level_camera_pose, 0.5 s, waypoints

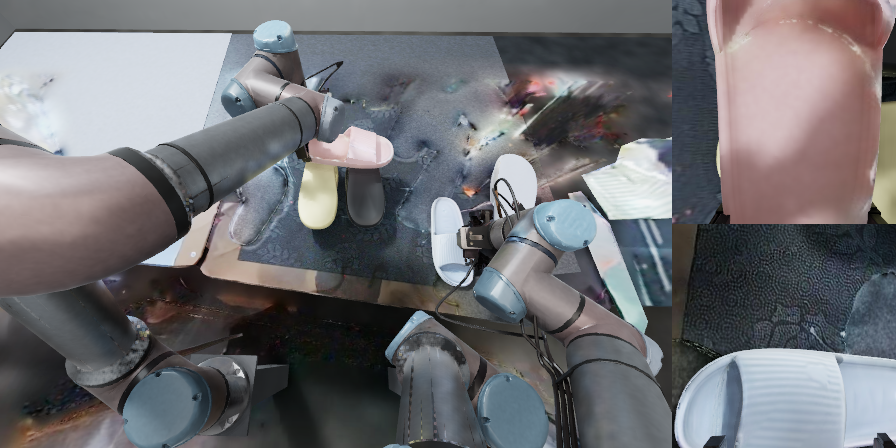R 332 657 257, 1 96 27, 0 -27 96, 87. L -83 618 536, 11 99 -1, -2 -1 -100, 77. Camera 764, 0 90 44, 100 0 0
R583664314501596527500473596087 L479654384511599499498499400077

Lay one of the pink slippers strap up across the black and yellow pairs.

R583670316501596527500473596087 L479657384513599499498500400037
